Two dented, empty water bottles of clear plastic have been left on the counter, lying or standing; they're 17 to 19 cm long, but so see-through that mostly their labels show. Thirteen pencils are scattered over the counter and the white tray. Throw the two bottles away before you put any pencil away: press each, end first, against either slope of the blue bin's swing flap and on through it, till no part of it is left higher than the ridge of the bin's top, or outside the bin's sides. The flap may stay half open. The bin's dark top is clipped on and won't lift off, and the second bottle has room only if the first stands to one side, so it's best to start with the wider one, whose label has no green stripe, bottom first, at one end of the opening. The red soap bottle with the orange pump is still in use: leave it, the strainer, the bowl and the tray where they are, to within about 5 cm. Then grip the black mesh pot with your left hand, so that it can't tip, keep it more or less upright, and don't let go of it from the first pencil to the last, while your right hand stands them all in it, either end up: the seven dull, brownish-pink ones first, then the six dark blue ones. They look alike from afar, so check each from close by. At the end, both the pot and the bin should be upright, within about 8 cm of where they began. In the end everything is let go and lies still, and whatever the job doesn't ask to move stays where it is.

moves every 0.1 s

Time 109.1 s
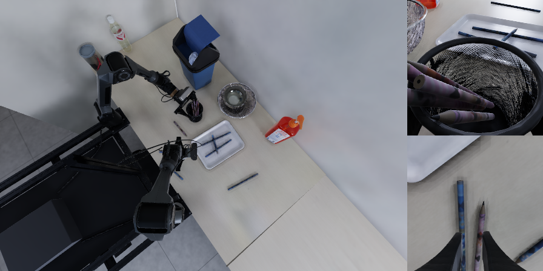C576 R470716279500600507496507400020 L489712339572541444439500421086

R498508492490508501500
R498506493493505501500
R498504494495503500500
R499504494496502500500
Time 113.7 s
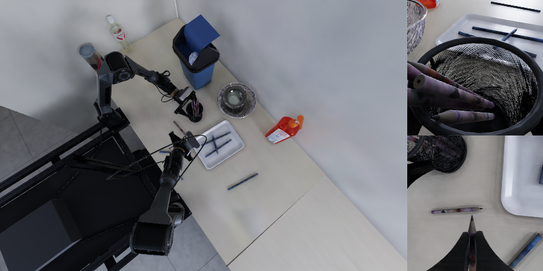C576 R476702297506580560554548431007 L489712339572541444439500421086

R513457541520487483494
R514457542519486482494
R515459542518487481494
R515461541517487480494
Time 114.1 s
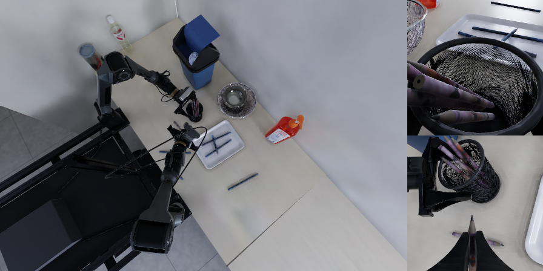C576 R480693308509568573572546449007 L489712339572541444439500421086

R515462541517488479494
R514462542517488478494
R514462542517489477494
R515461542517491478494
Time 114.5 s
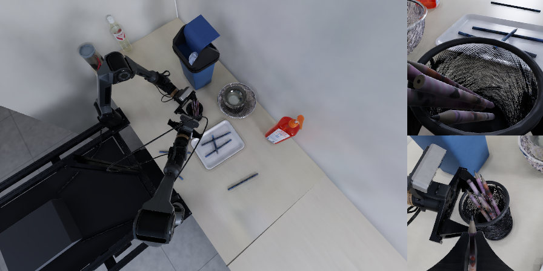C576 R483686320511555583588534466007 L489712339572541444439500421086

R516462543516492478494
R517463543516493477494
R517467544515493476494
R517470544515494476494
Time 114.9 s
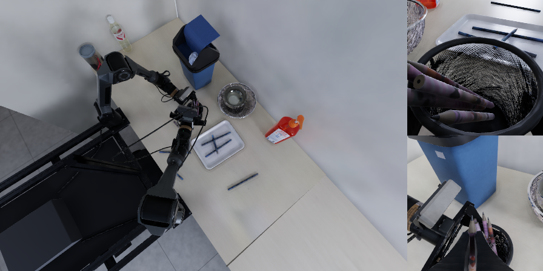C576 R487681333513541590597514480007 L489712339572541444439500421086

R514484537512495480494
R512496530510496484494
R509511519508499491494
R508519512507500495494
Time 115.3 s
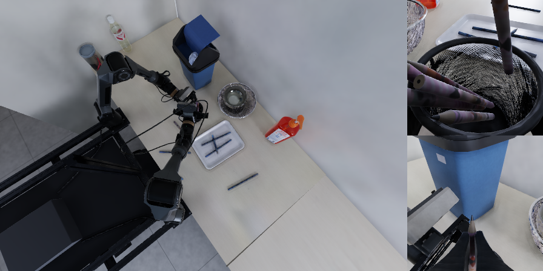C576 R489686341513534593599501486007 L489712339572541444439500421086

R506510507506501497494
R506511504505501499494
R506510504504501499494
R506510504504501499494
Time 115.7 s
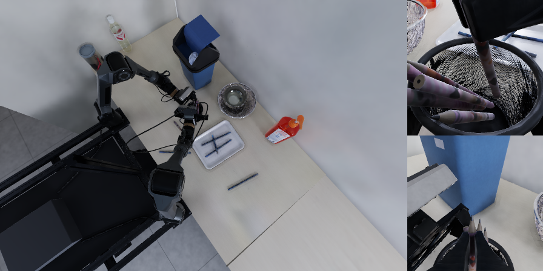C576 R489694341513533594599500486007 L489712339572541444439500421086

R506506504504501499494
R506503504504501499494
R506500504504501499494
R506499503504502499494
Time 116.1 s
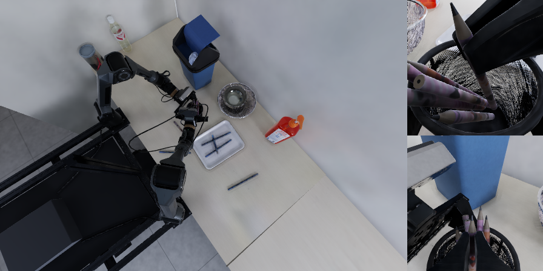C576 R489698341513533594599500486007 L489712339572541444439500421086

R506499503504502499494
R506498503504501499494
R505496504504501499494
R505496504504501499494
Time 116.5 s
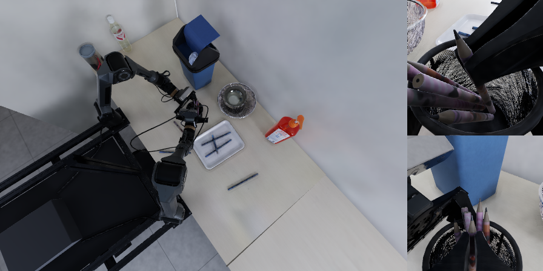C576 R489701341513532594599500486007 L489712339572541444439500421086

R505496504504501500494
R505495503504501500494
R505494503503501500494
R505494503
